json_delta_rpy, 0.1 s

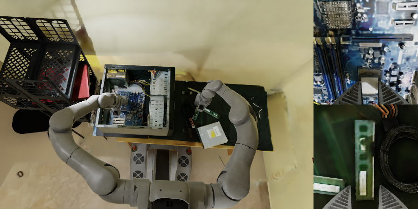R 567 -258 16, 7 -3 -100, 36 93 0, 42. L 565 294 52, 38 -10 -92, 3 99 -10, 26. Camera 51 58 1377, 35 0 -94, 4 -100 2

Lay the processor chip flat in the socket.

{"right": {"grip": 0.36}, "left": {"position": {"x": 0.2, "y": -0.2, "z": 0.5}, "grip": 0.17}}
